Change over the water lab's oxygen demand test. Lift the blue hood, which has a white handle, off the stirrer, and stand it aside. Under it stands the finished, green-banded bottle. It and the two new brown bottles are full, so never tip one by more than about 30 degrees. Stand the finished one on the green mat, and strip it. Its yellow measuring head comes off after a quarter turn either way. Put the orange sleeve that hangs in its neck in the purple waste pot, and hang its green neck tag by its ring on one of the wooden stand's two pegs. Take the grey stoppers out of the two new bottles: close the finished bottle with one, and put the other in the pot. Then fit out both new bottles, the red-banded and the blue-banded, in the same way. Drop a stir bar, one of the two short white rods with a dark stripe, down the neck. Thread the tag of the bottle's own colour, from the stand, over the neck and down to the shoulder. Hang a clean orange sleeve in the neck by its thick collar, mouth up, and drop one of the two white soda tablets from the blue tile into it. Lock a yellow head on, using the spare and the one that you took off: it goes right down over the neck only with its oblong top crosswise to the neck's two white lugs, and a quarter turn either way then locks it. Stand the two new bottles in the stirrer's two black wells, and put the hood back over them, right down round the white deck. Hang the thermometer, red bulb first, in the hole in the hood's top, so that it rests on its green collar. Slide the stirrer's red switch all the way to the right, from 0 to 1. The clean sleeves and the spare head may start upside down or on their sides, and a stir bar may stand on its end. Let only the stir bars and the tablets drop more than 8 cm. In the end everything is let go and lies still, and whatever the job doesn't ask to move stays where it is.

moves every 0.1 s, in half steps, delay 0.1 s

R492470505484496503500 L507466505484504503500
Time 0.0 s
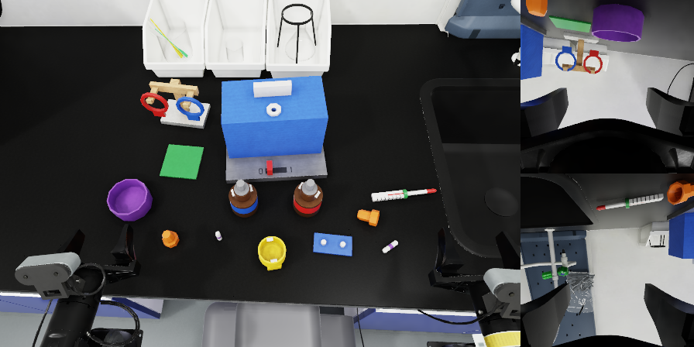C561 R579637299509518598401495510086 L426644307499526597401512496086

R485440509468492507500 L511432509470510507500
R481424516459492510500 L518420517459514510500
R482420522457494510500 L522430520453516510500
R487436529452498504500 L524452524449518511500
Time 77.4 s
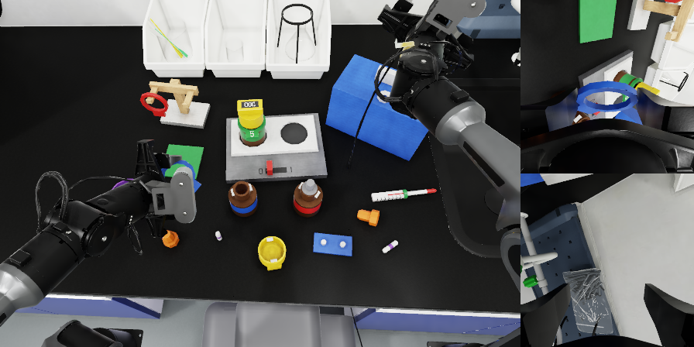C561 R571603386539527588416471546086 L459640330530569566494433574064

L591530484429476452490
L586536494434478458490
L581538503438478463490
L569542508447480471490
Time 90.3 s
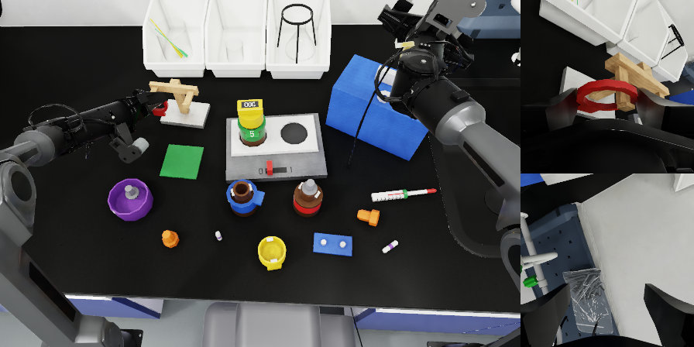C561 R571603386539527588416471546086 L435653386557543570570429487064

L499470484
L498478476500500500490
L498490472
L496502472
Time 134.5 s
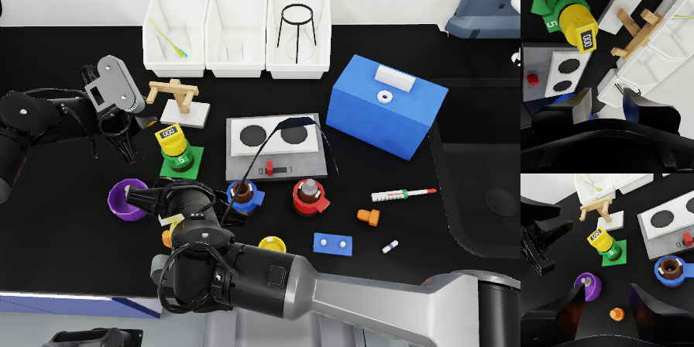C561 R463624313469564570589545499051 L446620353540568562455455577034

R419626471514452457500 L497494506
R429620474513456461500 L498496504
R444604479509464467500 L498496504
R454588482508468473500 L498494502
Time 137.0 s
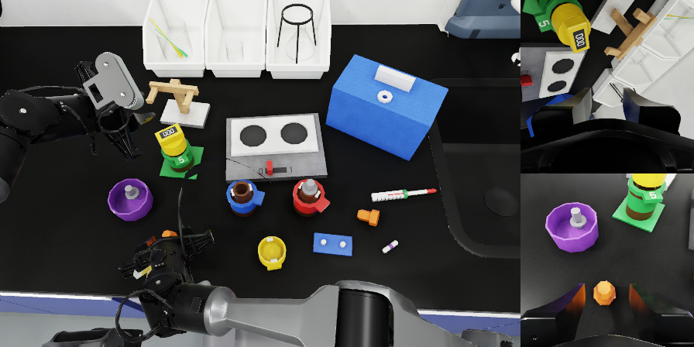C561 R448662309472570566593502538051 L446619354538567564455453576034

R493490495
R493492493
R493492493
R493492493
R493492493
R493492493
R493492493
R493492495
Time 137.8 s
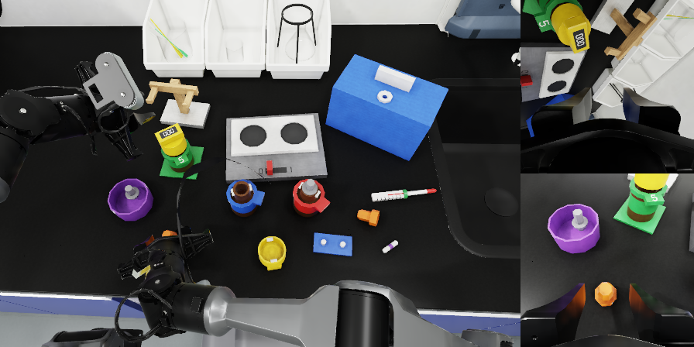C561 R448662309471569566592501538051 L446619354538566564455453576034

R495494494
R495494492
R495494494
R495494494
R495494494
R495494492
R495494494
R495494494
R497494494
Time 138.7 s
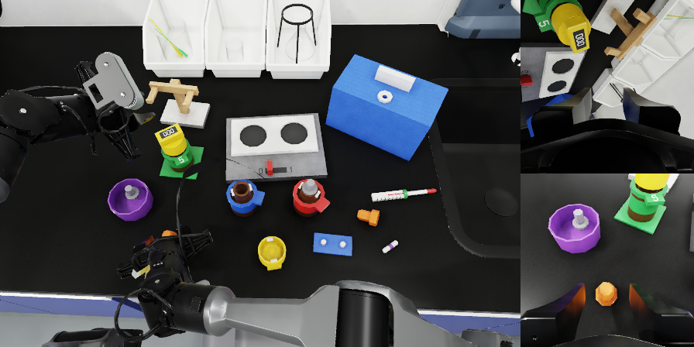C561 R447662309471569566592502538051 L446619354538566564455453576034

R497494494
R496510500
R496524502
R499532506
R501530506
R503532508
R503530508
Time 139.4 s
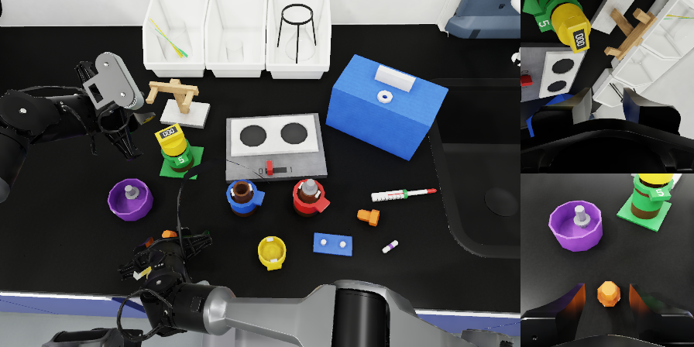C561 R447664309470569565592503539051 L446619354538566564455453576034

R501530508
R503526506
R503524510
R501520512
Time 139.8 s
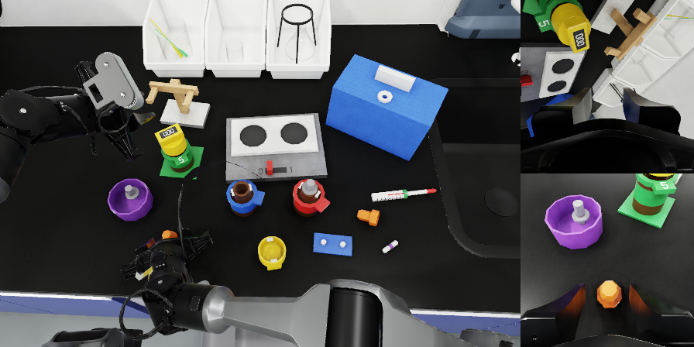C561 R446667310470569565592503539051 L446619354538566564455453576034

R499520514
R499516512
R499508508
R499502506
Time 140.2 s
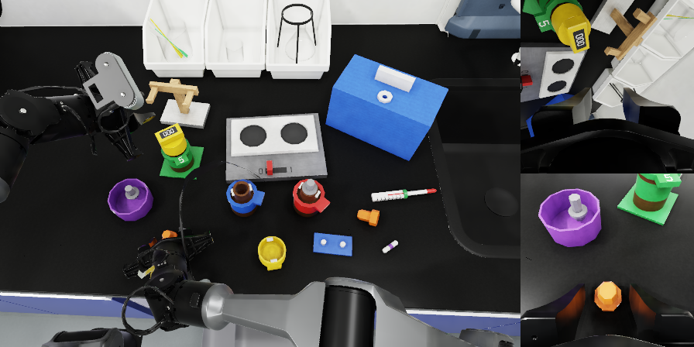C561 R446670311470570565592503539051 L446619354538566564455453576034

R498500504
R498500504
R498500504
R498500504
R500502504
R500502504
R500502504
R500502504
R500502504
R500502504
R500502504
R500502504500500500460
R500502504500500500460
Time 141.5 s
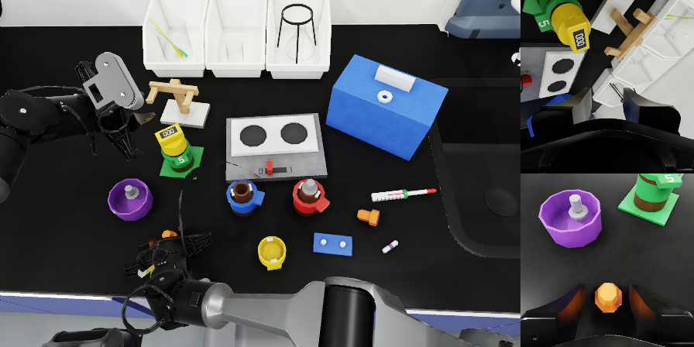C561 R446670311470570565592503540044 L446619354538566564455453576034

R500502502500500500464
R500500500500500500472
R500500500500500500472
R500500500500500500472
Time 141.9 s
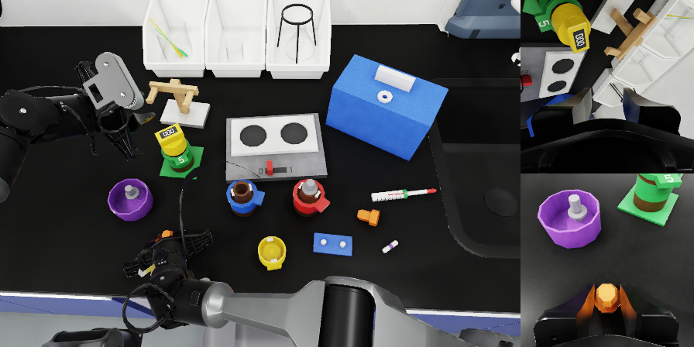C561 R446670312470570565592503540029 L446619354538566564455453576034

R502484502
R504466502500502502490
R502460500
R500458498500500500490
R500468498
R502480498
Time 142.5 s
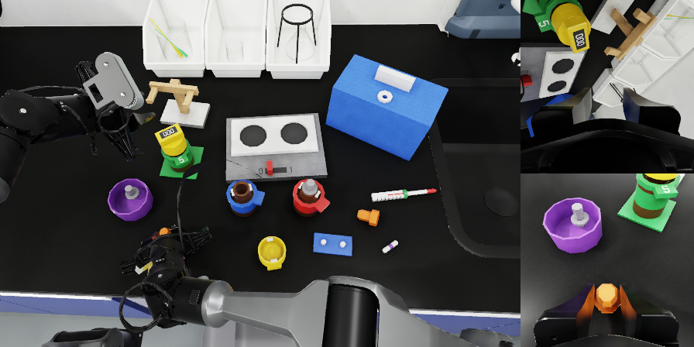C561 R445667312470569565592503540029 L446619354538566564455453576034

R504486498
R504488498
R504488498
R502488498
R502488498
R504488498
R502488498
R502488498
R502488498
R502488498
R502488498
R502488498
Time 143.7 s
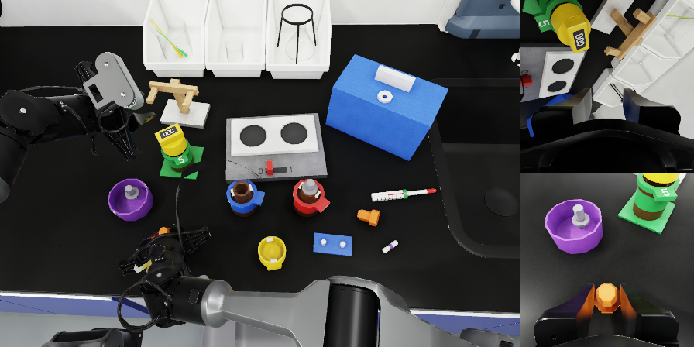C561 R446666312470570565592502540029 L446619354538566564455453576034

R502490498
R500494498
hold
hold
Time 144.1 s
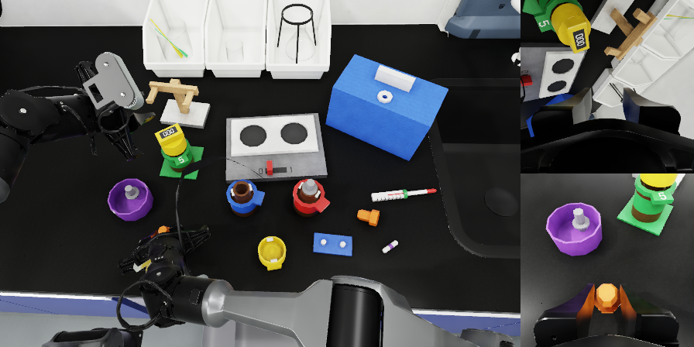C561 R446665312470570565592502540029 L446619354538566564455453576034

hold
R498482502497504514490
R499464506495506529490
R499460508483514552490
R497464512474518569490
R501484506461522576490
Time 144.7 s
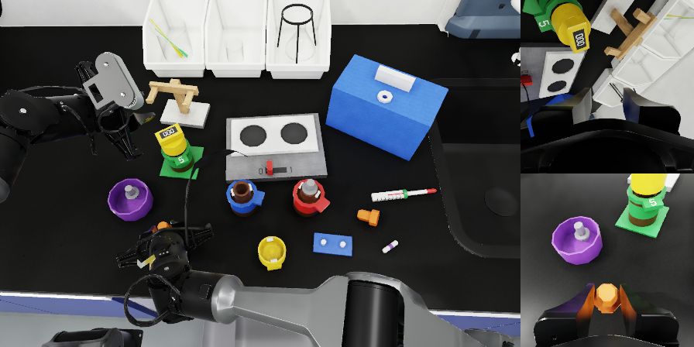C561 R446659312462567564592519534029 L446619354538566564455453576034

R504498496451522577490
R504510482438520574490
R506514473430518571490
R507516467422518565490
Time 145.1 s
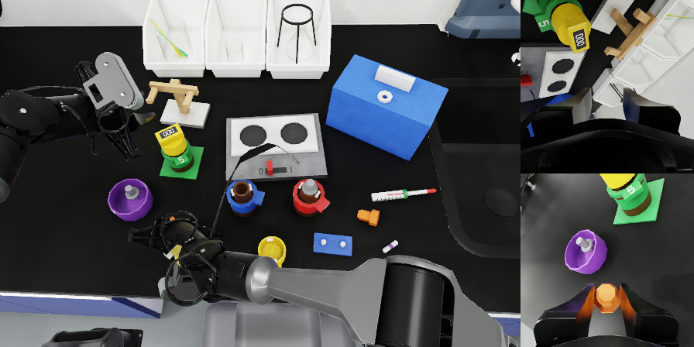C561 R448657313444563554579560512029 L446619354538566564455453576034

R509516463417518562490
R507512461413518556490
R504510459406520555490
R500508460400520549490
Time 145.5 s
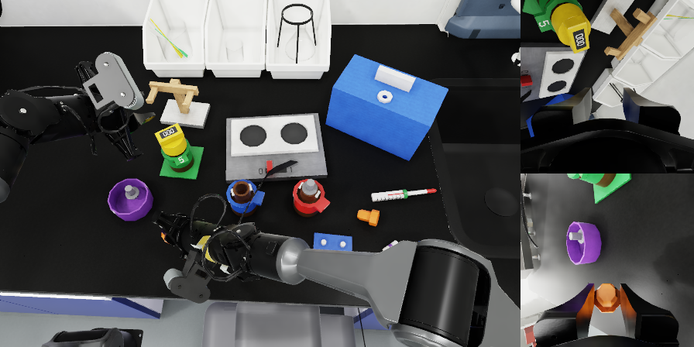C561 R451658309430561536557579477029 L446619354538566564455453576034

R500508458398518545490
R500510458395518538490
R500512458392520532490
R497508462390520528490
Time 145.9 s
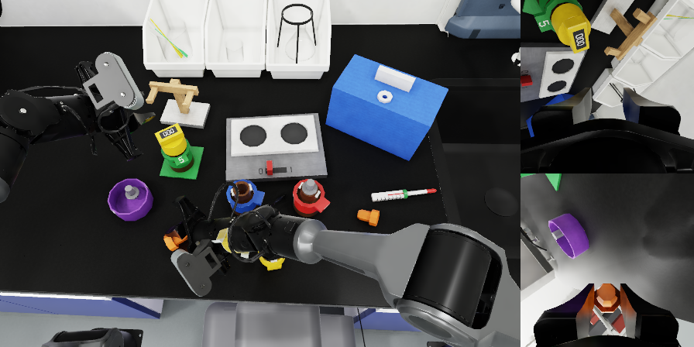C561 R452658305420557516537569437029 L446619354538566564455453576034

R495506464392518524490
R497510468399514517490
R497508470407512512490
R496510474419510509490
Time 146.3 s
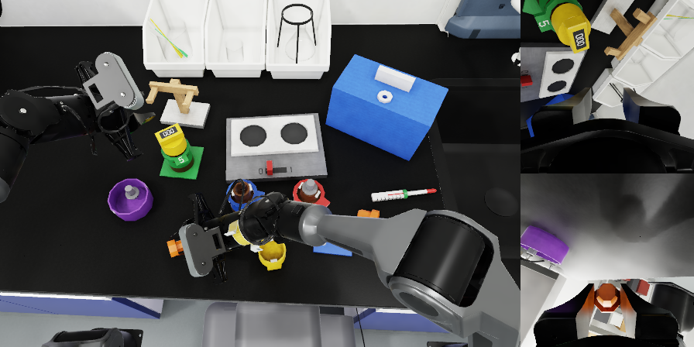C561 R453659302416554497525535410029 L446619354538566564455453576034

R496510478428510508490
R492514483439510510490
R491518487447510511490
R491524489459508510490
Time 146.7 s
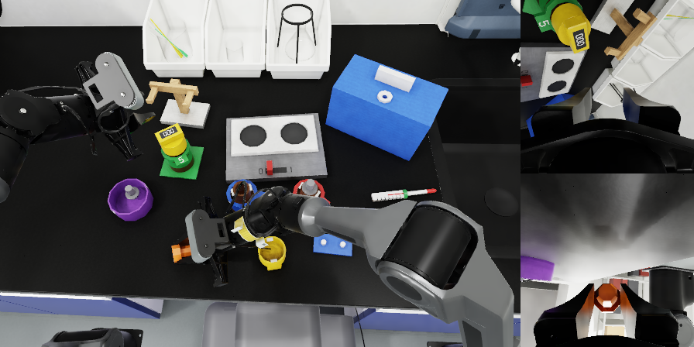C561 R454662300416552485522508403029 L446619354538566564455453576034

R491526489467508509490
R491526493473508510490
R493528495477508512490
R493516495477506512490
